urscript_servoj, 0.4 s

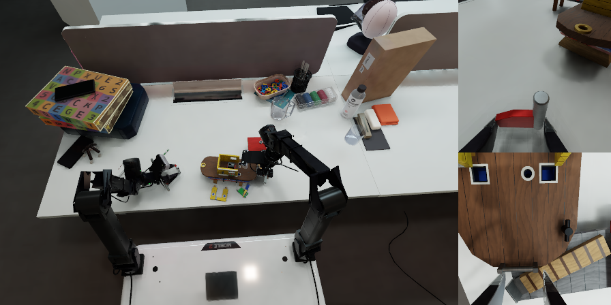R joints 16 98 70 -54 -10 -62, 311 -189 70, 5 20 -98, 98 -21 0, 34. L joints 0 108 36 29 54 38, 361 168 26, 43 -80 -41, -88 -48 2, 40. Camera -124 -36 981, 50 -3 -87, -7 -100 -1
servoj([0.2736, 1.7091, 1.2151, -0.9414, -0.1681, -1.0787]) # right
rq_move(157) # right
servoj([0.0082, 1.8899, 0.6350, 0.5050, 0.9443, 0.6604]) # left
rq_move(137) # left

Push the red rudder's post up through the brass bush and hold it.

servoj([0.2756, 1.7087, 1.2114, -0.9512, -0.1801, -1.0818]) # right
rq_move(158) # right
servoj([0.0131, 1.8798, 0.6374, 0.5124, 0.9227, 0.6677]) # left
rq_move(171) # left
